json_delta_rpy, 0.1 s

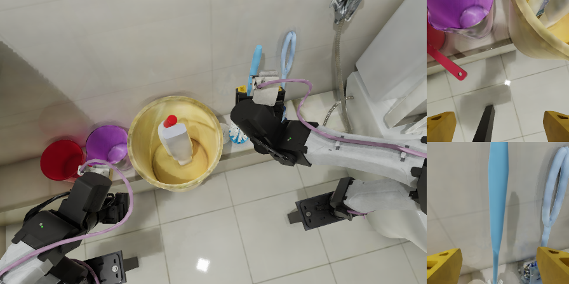R 323 -200 413, 89 -23 -39, -24 -97 2, 61. L 168 234 322, 39 -11 -91, -28 -96 -1, 70. Camera 4 2 1078, 30 -8 -95, -26 -97 0

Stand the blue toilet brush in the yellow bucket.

{"right": {"position": {"x": 0.5, "y": 0.1, "z": 0.2}, "grip": 0.63}, "left": {"grip": 0.75}}
